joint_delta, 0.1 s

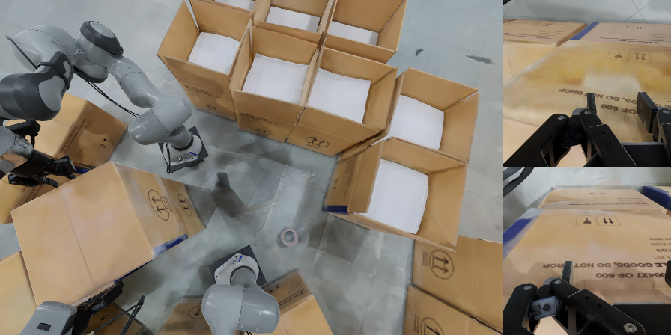R joints 54 -79 46 -127 51 73 1, -315 -124 605, -1 15 -99, -100 -6 1, 87. L joints -80 -85 -36 -139 -54 76 -23, -336 253 615, -25 -16 -95, 96 4 -26, 44. Camera 184 -78 1204, 8 17 -98, 90 -44 0

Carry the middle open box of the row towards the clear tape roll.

R495525462526460477490501 L484536545534558486492499
